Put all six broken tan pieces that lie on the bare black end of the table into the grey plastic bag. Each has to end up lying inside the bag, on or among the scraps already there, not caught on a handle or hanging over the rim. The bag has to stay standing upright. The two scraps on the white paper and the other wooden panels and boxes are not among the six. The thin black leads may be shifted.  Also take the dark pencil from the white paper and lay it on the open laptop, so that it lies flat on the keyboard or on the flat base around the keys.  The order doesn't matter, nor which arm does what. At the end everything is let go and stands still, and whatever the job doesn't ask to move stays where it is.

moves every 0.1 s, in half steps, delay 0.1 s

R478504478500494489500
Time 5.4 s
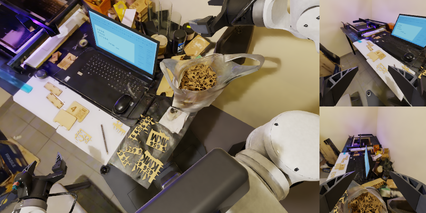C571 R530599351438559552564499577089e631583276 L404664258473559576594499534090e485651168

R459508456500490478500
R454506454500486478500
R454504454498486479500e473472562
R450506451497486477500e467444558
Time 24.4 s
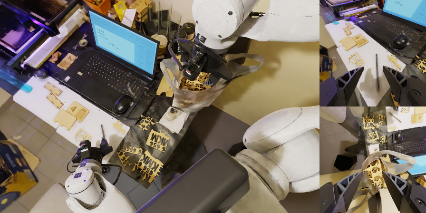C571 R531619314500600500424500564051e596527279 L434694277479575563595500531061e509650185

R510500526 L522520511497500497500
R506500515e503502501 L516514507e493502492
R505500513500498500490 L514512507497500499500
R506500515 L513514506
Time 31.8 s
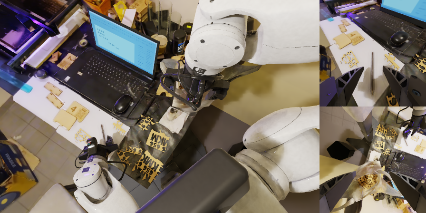C571 R523621300499600500402499521089e593526279 L439698279480576562595500531061e509649184

R482524460499476498500
R482532466499476498500
R474546463500468500500
R484538470499474498500
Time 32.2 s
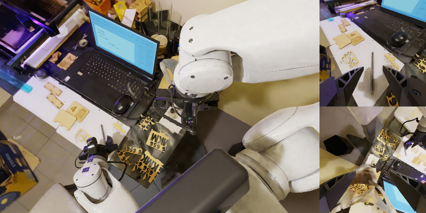C571 R518627291499600500400499502089e587524281 L439698279480576562595500531061e509649184

R486542476499476498500
R478554477500472500500
R487548477499476496500
R488550481499476496500
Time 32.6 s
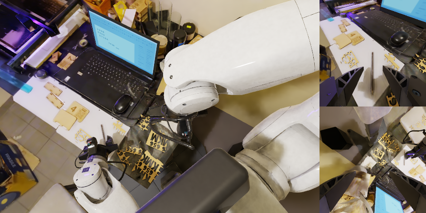C571 R513636287499600500401499483089e575522286 L439698279480576562595500531061e509649184

R482560481500472500500
R486556482499474498500
R486556482501474497500
R480562482499472498500
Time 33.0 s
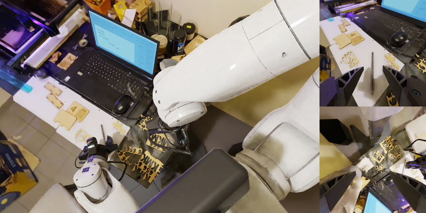C571 R509648283499600500406499465089e561523291 L439698279480576562595500531061e509649184

R487556484499476498500
R485556484499476498500e418518505
R480562482499472498500e408526500
R486556486501474497500
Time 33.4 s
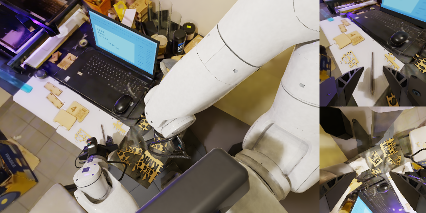C571 R505659280499600500415499448089e545527294 L439698279480576562595500531061e509649184

R486556486502476499500
R481562484500472500500
R485558484499474498500
R491560488499480498500
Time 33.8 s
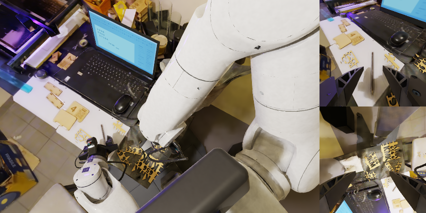C571 R501671277499600500427500432089e529535295 L439698279480576562595500531061e509649184

R494568490499480498500
R498572490499478498500
R500544494500486500500
R508544499501492497500
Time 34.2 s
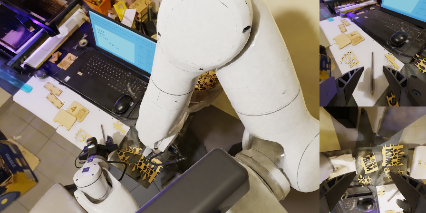C571 R499684275500600500437500422089e516545295 L439698279480576562595500531061e509649184

R512560504500492500500
R520568501499492498500e471568525
R518546501501494497500e489552530
R516536502
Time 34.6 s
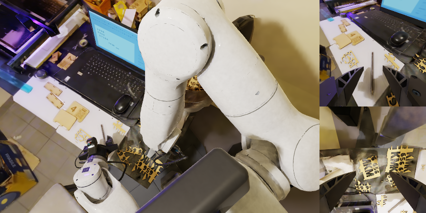C571 R502695275500600500442500419089e510555297 L439698279480576562595500531061e509649184

R515534505
R517532504
R514526503e502532521
R512522504e507528523
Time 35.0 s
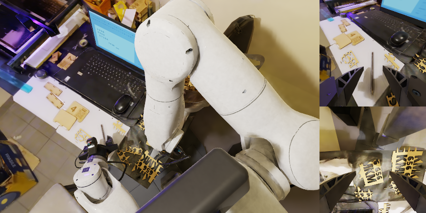C571 R504702276500600501442500418089e509562300 L439698279480576562595500531061e509649184

R508518503
R506514504
R505510502
R505510502
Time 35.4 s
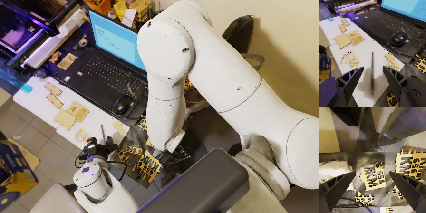C571 R506705276500600500442500419089e509566303 L439698279480576562595500531061e509649184

R505510502
R505510502
R504508500
R503504501e506508509
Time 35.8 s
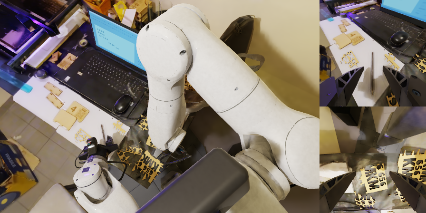C571 R507707276500600500442500419089e509568303 L439698279480576562595500531061e509649184

Re506504509
hold
hold
hold
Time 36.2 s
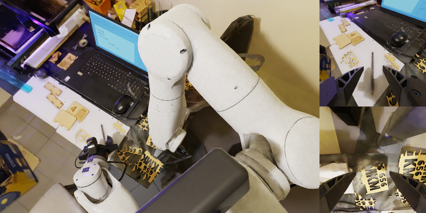C571 R507707277500600501442501418089e509569304 L439698279480576562595500531061e509649184

R500508500
R500514500
R500512500
R500510500
R501512502
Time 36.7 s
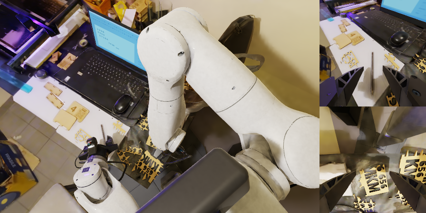C571 R507709276500600500442500418089e508571304 L439698279480576562595500531061e509649184

R503512501
R501510502
R501508502
R501508502
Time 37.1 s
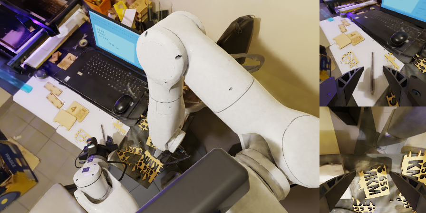C571 R507711276500600500442500419089e508573304 L439698279480576562595500531061e509649184

R502506499
hold
hold
hold
